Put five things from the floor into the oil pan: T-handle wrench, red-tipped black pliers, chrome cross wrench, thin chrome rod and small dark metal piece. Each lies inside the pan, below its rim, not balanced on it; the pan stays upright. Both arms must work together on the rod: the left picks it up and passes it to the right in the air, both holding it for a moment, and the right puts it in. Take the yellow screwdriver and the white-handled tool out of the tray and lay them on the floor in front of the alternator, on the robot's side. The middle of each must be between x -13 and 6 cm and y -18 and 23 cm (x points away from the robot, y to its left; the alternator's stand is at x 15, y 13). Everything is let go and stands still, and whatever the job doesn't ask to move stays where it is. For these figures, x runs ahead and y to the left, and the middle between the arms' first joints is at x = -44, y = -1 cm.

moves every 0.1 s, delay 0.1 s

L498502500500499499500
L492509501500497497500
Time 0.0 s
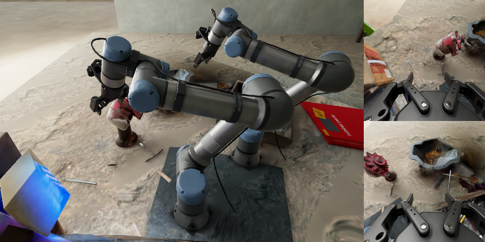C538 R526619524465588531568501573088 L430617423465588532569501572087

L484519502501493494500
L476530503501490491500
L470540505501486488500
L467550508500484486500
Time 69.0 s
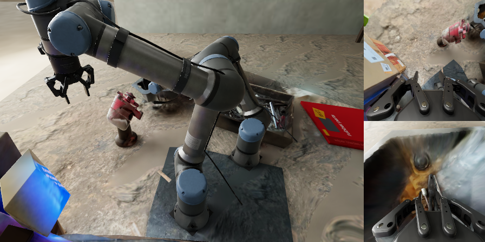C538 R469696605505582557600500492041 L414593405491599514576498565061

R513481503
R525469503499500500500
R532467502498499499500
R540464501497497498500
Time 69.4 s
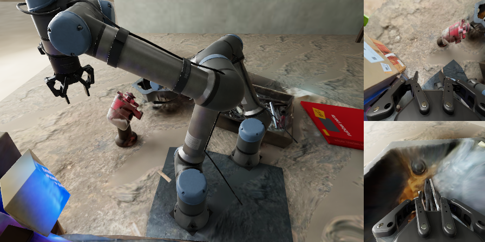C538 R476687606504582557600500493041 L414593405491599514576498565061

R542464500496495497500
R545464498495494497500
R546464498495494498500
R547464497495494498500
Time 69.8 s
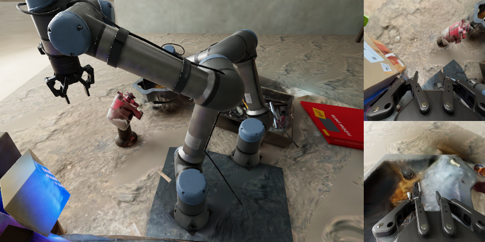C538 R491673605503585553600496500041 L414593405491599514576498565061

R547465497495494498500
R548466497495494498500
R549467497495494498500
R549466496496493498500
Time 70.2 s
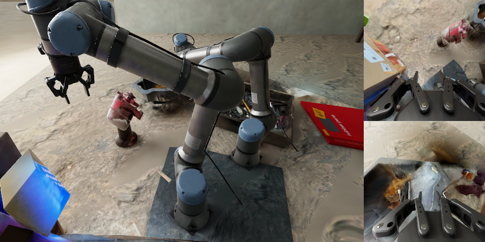C538 R506662605502588548600494507041 L414593405491599514576498565061

R549466496496493498500
R548466496496493499500
R549468496495493499500
R531478497497495500500
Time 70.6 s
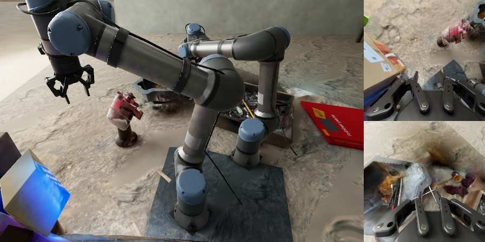C538 R523650603500590544598493516041 L414593405491599514576498565061

R514490499
hold
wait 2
R501509501499499500500
R504532502498495500500
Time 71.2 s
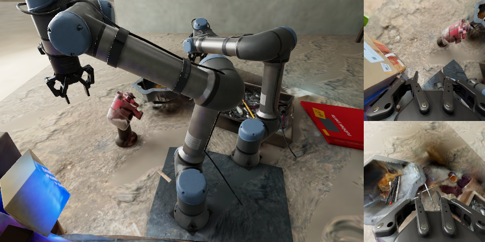C538 R529646603498591542598493519041 L414593405491599514576498565061

R510564503496490500500
R518591499494485500500
R525603494494482501500
R530603486494481502500
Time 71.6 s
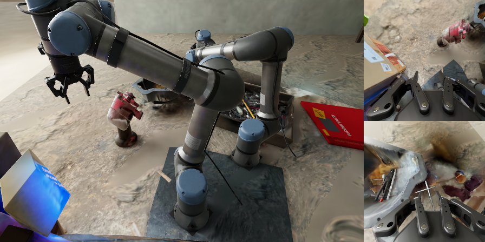C538 R533669603492593537595495532041 L414593405491599514576498565061

R530593480496482502500
R527573478497485502500
R518547483498490501500
R509521492499496501500
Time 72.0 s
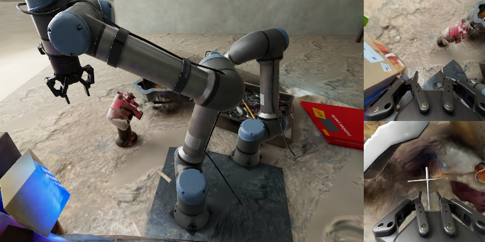C538 R542699597483594530586499552041 L414593405491599514576498565061

R503507497
R501502499
R501502499
hold
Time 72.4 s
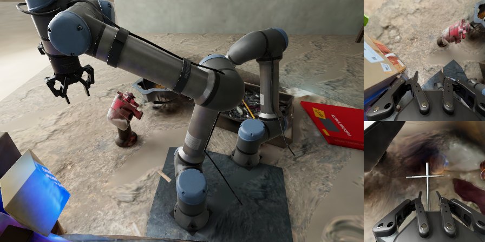C538 R544703595482594529585500553041 L414593405491599514576498565061

hold
R499514503
R496539508
R495550510
R497535506
R499511501
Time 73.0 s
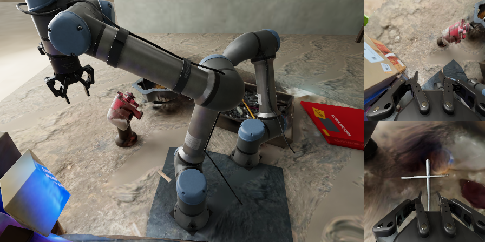C538 R543715598482594529585500553041 L414593405491599514576498565061

hold
hold
hold
R500500500500500500481
R500501500500500500481
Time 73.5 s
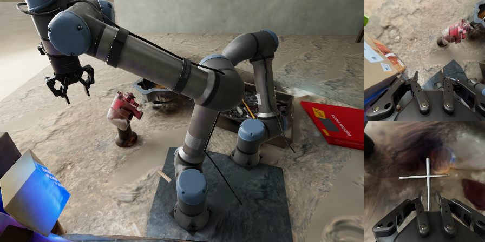C538 R542716598482594529585500553040 L414593405491599514576498565061

R500502500500500500482
R500502500
R500503500
R500503500
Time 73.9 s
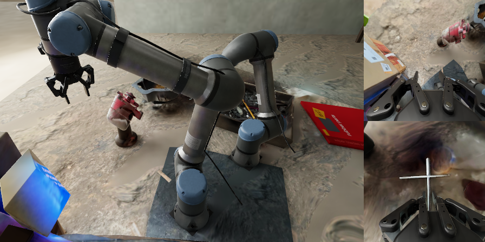C538 R542716598482594529585500553022 L414593405491599514576498565061

R500503500
R500503500
R500502499
R500502499
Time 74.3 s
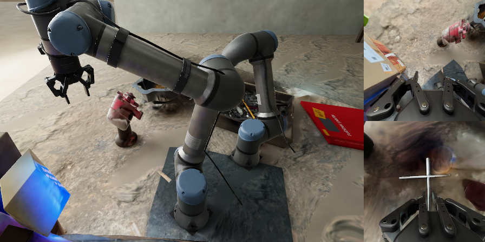C538 R542717598482594529585500553022 L414593405491599514576498565061

R500502499
hold
R500502500
R500503500
R500503500
R500503500
R500500500
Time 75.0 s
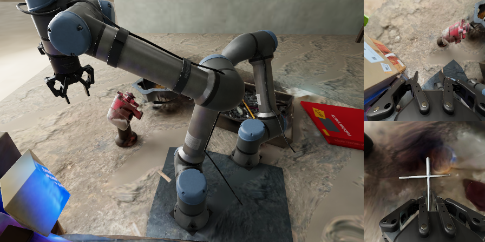C538 R542717598481594529585500553022 L414593405491599514576498565061

hold
R500499499
R500498500
R500497501
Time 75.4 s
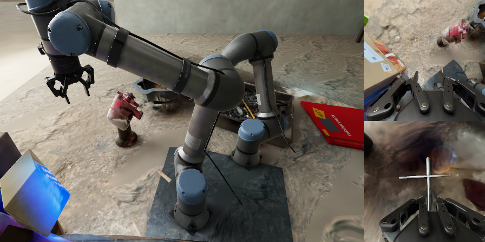C538 R542717598482594529585500553022 L414593405491599514576498565061

R499498501
R499499501
R500500500
R501501500
hold
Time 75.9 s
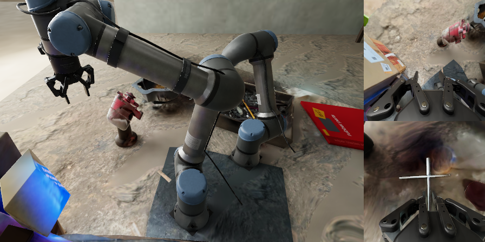C538 R542717598482594529585500553022 L414593405491599514576498565061

hold
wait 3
R500501499500500500492
R500500499500500500492
R500500500500500500485
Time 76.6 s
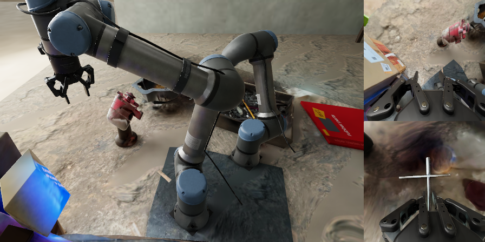C538 R543717598482594529585500553017 L414593405491599514576498565061

R499499500500500500492
R499499500500500500492
hold
hold
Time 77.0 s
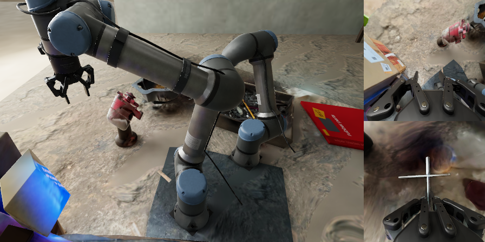C538 R543717598482594529585500553010 L414593405491599514576498565061

hold
R504492511501499499491
R509485522502497498491
R516474537505496496491
R519469542506495496491
R521464546507495495491
